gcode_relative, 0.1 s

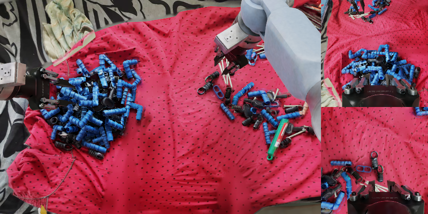R 670 -136 38, 1 18 -98, 84 54 11, 28. L 578 234 131, 16 -56 -81, -98 3 -22, 36. Camera 179 44 1107, 34 -2 -94, -5 -100 0

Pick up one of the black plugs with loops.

T1 G91 G1 X-0.1 Y2.3 Z-7.1 A-0.1 B0.1 C0.2 S27.5
T2 G91 G1 X0.0 Y0.0 Z0.0 A0.0 B0.0 C0.0 S35.8
